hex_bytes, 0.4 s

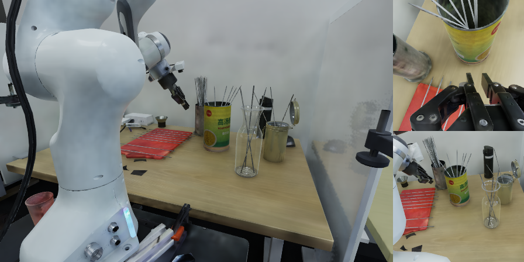R -48 180 934, 57 82 10, -1 13 -99, 20. Camera 386, 0 31 95, 100 0 0

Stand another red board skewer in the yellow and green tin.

5AC7C29886CC54E992C6A
